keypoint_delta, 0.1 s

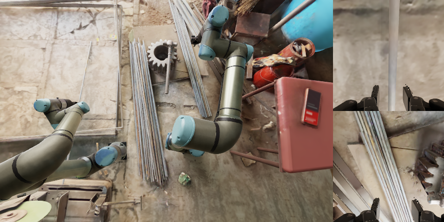R 240 741 549, 2 96 29, -100 0 7, 48. L -654 1036 221, 1 97 25, -100 0 3, 37. Camera 1080, 4 99 16, 100 -5 0

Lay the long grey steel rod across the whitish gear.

R500500500504500500495500500 L499509501505499500496499500
